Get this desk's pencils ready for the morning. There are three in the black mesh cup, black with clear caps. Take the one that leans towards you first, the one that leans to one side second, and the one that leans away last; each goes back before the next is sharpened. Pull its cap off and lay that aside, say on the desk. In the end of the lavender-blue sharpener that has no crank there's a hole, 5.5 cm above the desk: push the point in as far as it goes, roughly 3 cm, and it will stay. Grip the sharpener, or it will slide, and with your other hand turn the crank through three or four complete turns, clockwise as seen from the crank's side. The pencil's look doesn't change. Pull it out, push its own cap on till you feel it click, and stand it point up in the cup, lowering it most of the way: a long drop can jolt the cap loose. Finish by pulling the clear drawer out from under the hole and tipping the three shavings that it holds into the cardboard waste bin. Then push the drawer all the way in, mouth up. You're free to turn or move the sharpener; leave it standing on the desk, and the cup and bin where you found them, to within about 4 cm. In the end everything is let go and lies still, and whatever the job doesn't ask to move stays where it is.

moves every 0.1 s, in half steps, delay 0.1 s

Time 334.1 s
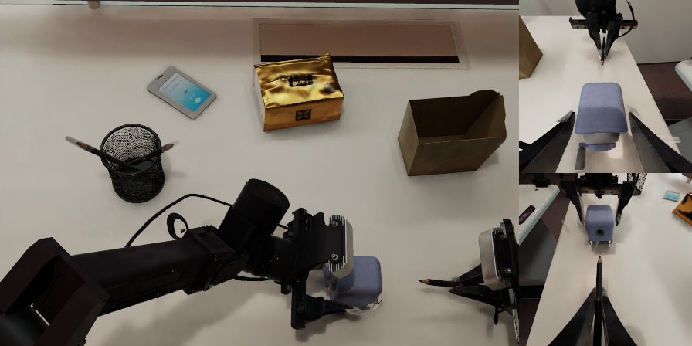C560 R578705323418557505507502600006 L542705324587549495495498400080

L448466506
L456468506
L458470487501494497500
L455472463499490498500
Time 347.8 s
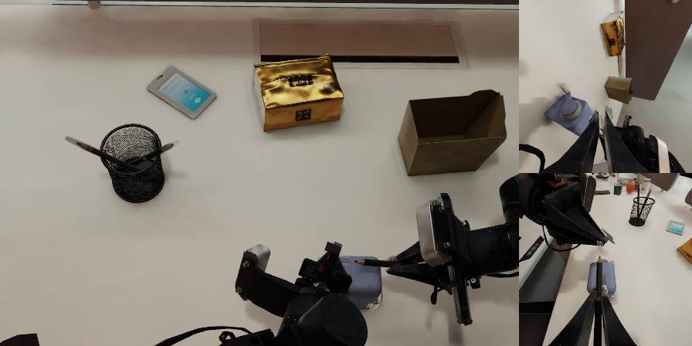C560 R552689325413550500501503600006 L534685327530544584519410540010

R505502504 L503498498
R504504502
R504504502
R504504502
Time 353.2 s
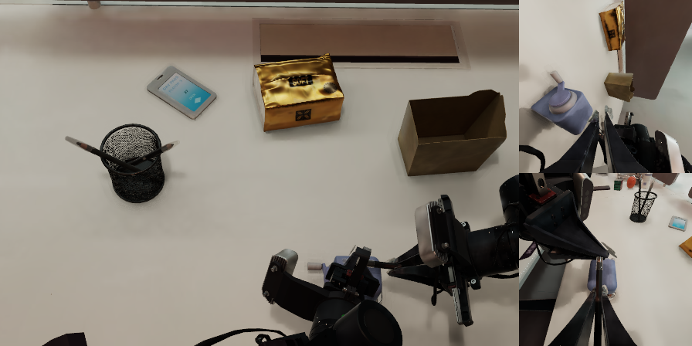C560 R553691324415553499501504600006 L542687327529544585520410539010

R495490503504500507495 L508494497497504495492
R496490505504500507495 L508496497497504495492
R496492505504500507495 L508496497497504495492
R496492505504500507529 L509496499498504494492
R496492505504502507529 L509496499497504495492
R498492504503500505521 L504494499
L491494508
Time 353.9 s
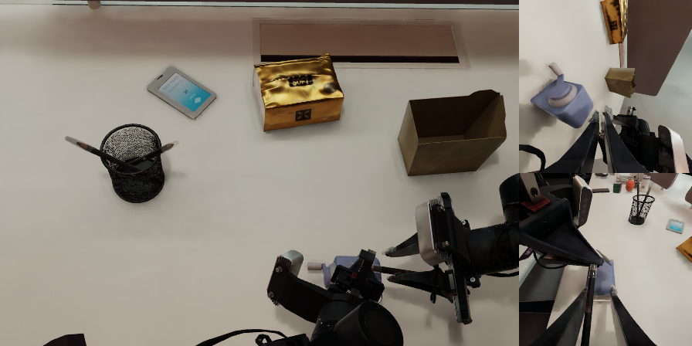C560 R553690325414551500502503600032 L544687325533545583520411541010

L489494512502494499492
L491494511503494501492
L491494511503494501492
L489494512503494501492
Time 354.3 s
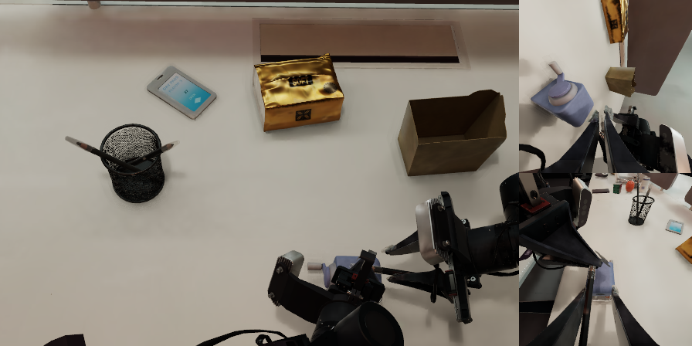C560 R553689325414551500501502600033 L544687325534545583520411541010

L489494512503494501492
R518474498499502503500 L489494512503494501492
R537448497 L489494512503494501492
R550430495500504500500 L475488512503494501492
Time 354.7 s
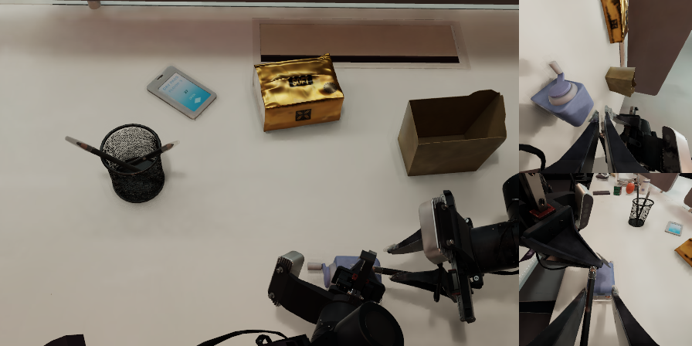C560 R554687325414550500502502600033 L544687325534545583520411541010

R550428493 L459480511503494501492
R531456489 L438464515503496501492
R512484489 L426454519502500503492
R502504492 L418432539502506513492
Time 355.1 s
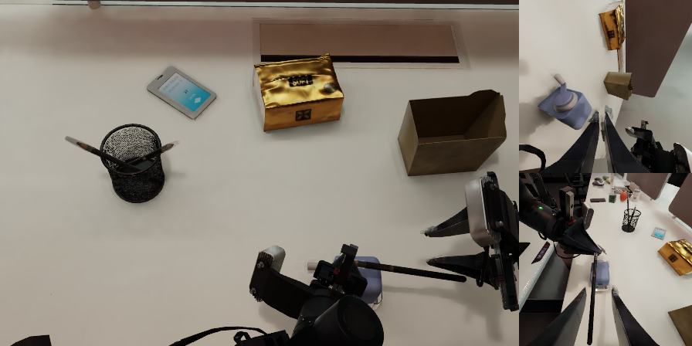C560 R562675326413549503505501600033 L537683326532545583519411540010

R501504494 L419418552504512524492
R502504496 L419414562504514531492
R502506496 L423414561502516532492
R502506496 L422420563502520535492
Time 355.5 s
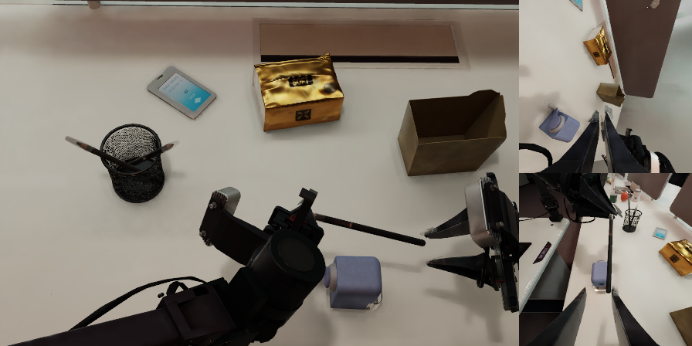C560 R562675325413549503504501600033 L522666336532546583532413537010

R502506496 L419424562501522538492
R502506496 L417428566501522540492
R502506496 L417430566501522540492
R502504496 L414438570502524542492
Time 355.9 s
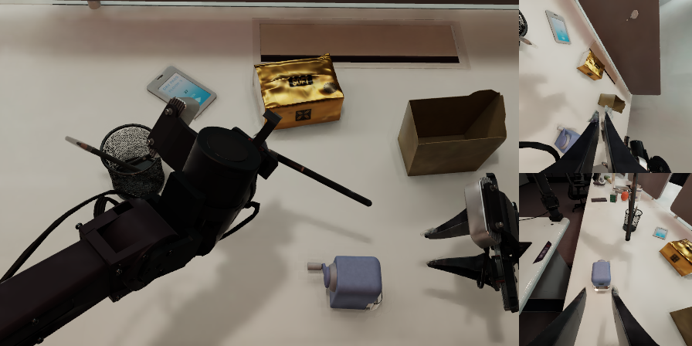C560 R562676325413550502504502600033 L507649349532551580553420530010

L415450574501526545492
L411466579500528550492
L408472582500530553492
L405490584501532555492
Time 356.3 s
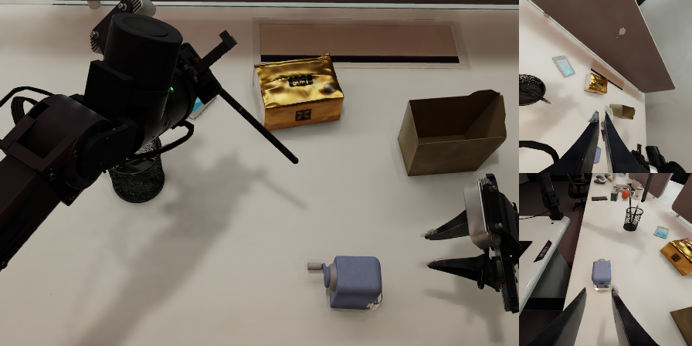C560 R562676325414550502503502600033 L490637365530557577575436518010

L403506585500534558492
L406534585500534560492
L408556582500534560492
L413578575500534558492
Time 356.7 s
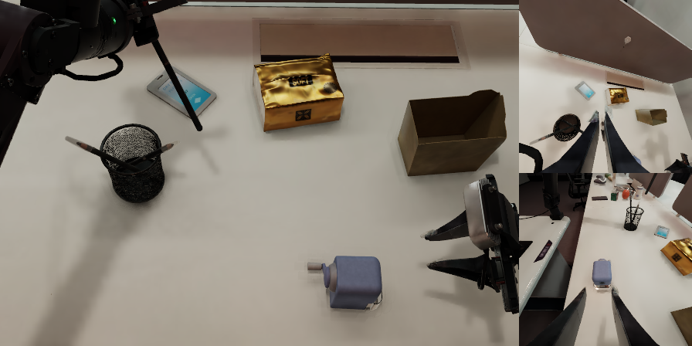C560 R562676325414550502503502600033 L472636383523564574594465501010

L416588571502534557492
L450556544502522535492
L481518518503512515492
L502494503502504503492
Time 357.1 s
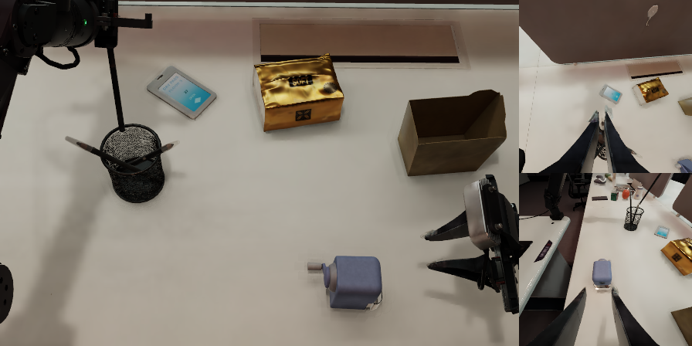C560 R562676325414550502503502600033 L458650393516570569599492485010

L501492502
hold
L497512499
L497510502
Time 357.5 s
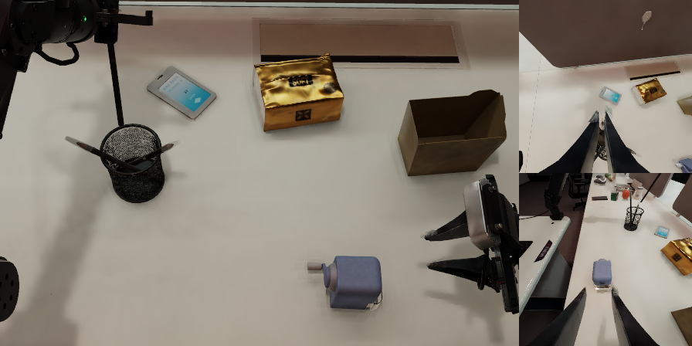C560 R562676325414550502503502600033 L459648393517569570598492483010

L497506502
L497506502
L498508501
L498508501
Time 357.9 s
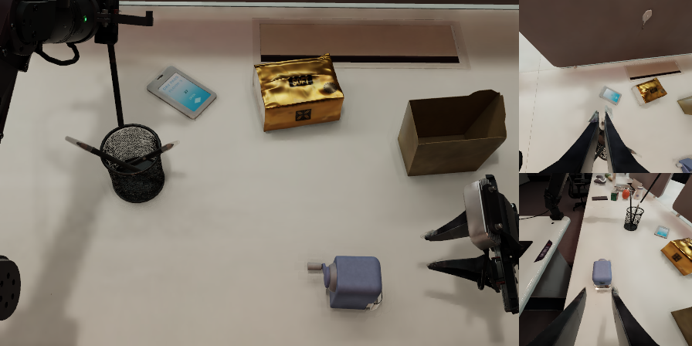C560 R562676325414550502503502600033 L459648393517569570598492483010

L497508502
L497504502
hold
hold
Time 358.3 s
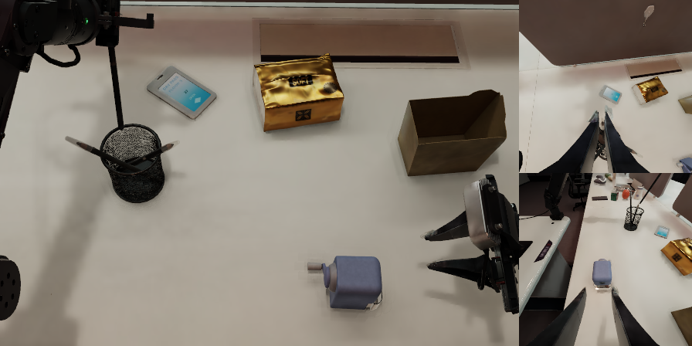C560 R562676325414550502503502600033 L459650393517570569598492484010

L498494501
L497494502
L497494502
L497508495504500499492
L498528489506500501492
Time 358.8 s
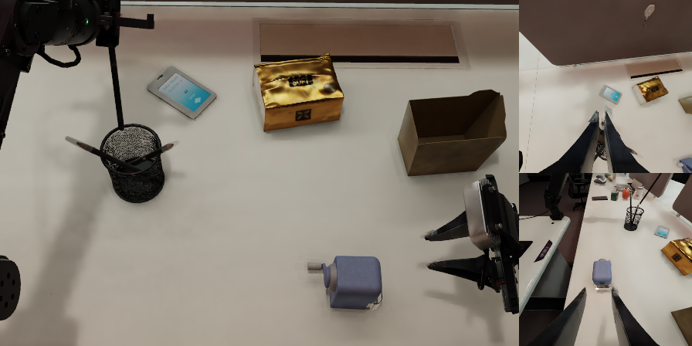C560 R562676325414550502503502600033 L459651393517571569598493484010

L500542486510500500492
L501546487512500499492
L499558484509498499492
L498562482507498500492
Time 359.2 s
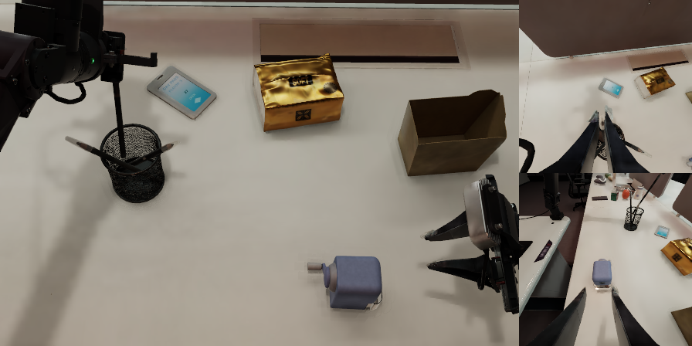C560 R562676325414550502503502600033 L459662388517571569598493482010

L495554489505496497492
L492544496501496494492
L488530503499496491492
L485520506496494491492
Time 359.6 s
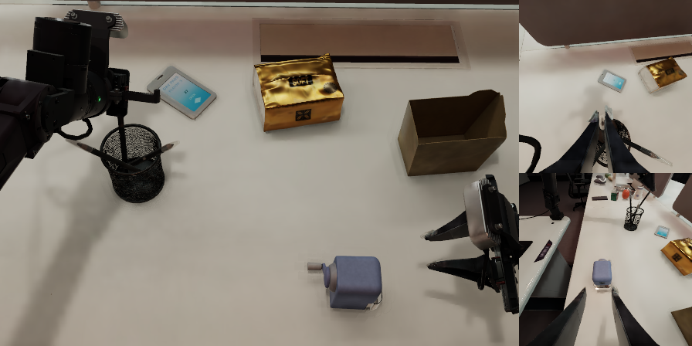C560 R562676325414550502503502600033 L459674384517571568598493483010

L484518508495494489492
L486526507492494488492
L490520507494496492492
L495510503497498495492
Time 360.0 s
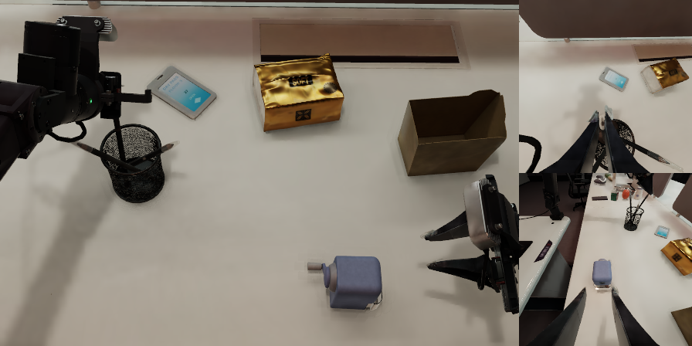C560 R562676325414550502503502600033 L456677385519572567598487486010

L498504504
L498502504
L495502503499498498526
L497502502499498498526
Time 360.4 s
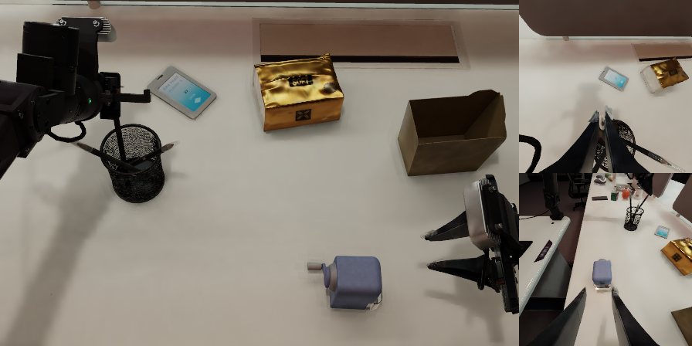C560 R562676325414550502503502600033 L456678385520572566598486486012

L497504502499498498519
L497504502
L497504502
L497504502
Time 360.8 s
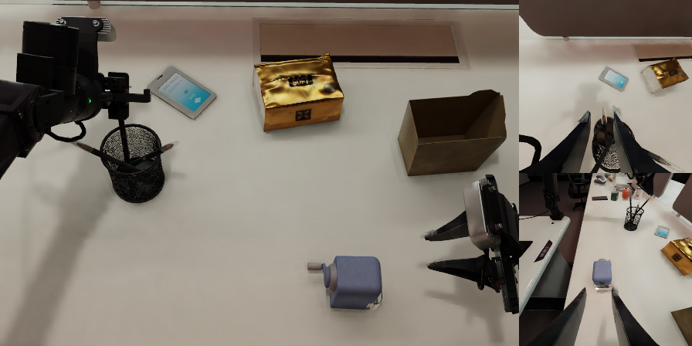C560 R562676325414550502503502600033 L456678385520572566598486486034

L497504502
L497504502
hold
R500528500501500504509 L494486487
R500554500500500507509 L492472474
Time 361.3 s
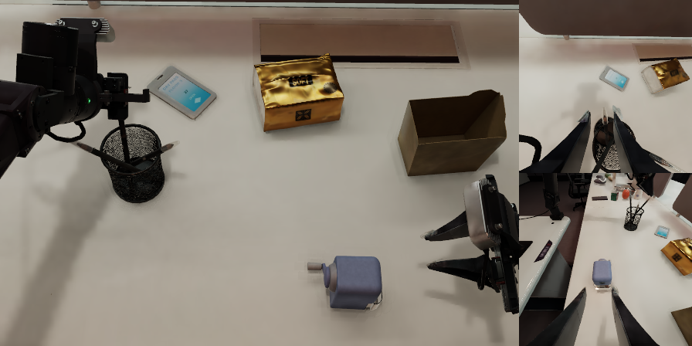C560 R562677324414550501503502600035 L456678385520572566598486486034

R499590506502500511519 L505458446502508499500
R500608510503500512515 L520452426506518498500
R501618512505500514522 L559474412509540496500
R501618512507500514515 L591496410514554495500
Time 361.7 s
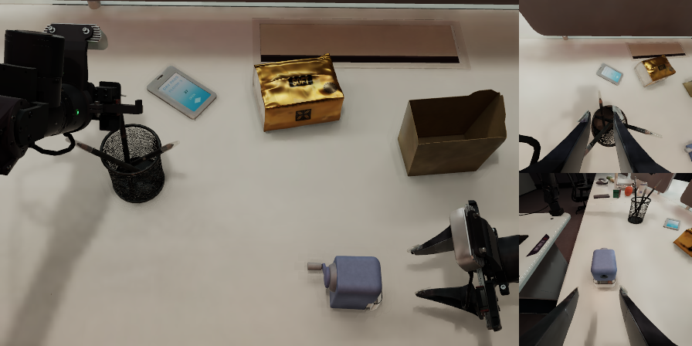C560 R562694323411545499502505600058 L457672375525571566597484480034

R500570510507500510508 L608508410515562494500
R498524508506500506500 L609506412518564495500
R498496508505502504500 L607504416520562494500
R499496506 L607508416520562494500
